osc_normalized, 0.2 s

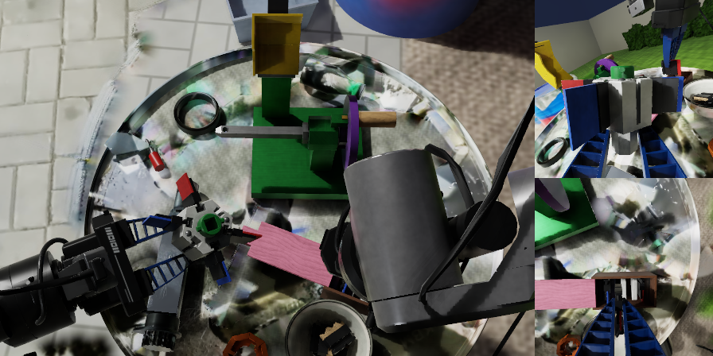R 317 -83 110, 24 -9 -97, -35 -94 0, 9. L 348 133 115, 44 -90 -9, -88 -40 -26, 30. Camera 126 34 797, 41 1 -91, 3 -100 0

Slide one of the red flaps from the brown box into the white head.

[0.000, -0.001, 0.024, 0.000, 0.000, 0.000, 1.00, 0.000, 0.000, 0.000, 0.000, 0.000, 0.000, 1.00]
